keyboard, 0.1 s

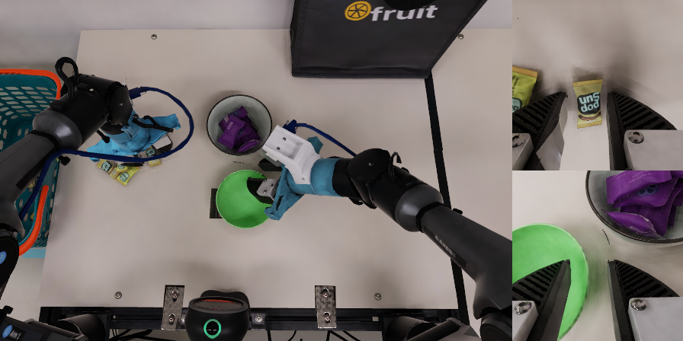R 2 652 177, -64 74 22, 49 17 85, 31. L -220 688 228, 0 100 0, 91 0 41, 33. Camera 847, -1 96 27, 100 1 0

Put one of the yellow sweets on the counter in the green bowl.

L> x1
